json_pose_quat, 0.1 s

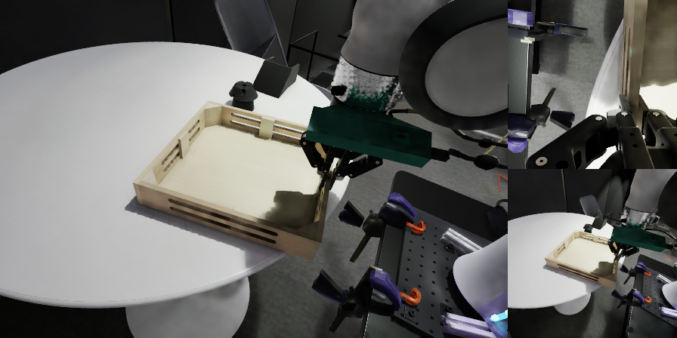R 360 50 42, 0 -2 -100, 99 17 0, 10. Camera 352 425 375, 27 -68 -68, -88 -46 10
{"arm": {"position": [0.360, 0.050, 0.042], "rotation": [0.006, 0.644, 0.765, -0.008], "gripper": 0.010}}

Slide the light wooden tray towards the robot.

{"arm": {"position": [0.336, 0.050, 0.049], "rotation": [0.002, 0.635, 0.773, -0.001], "gripper": 0.000}}
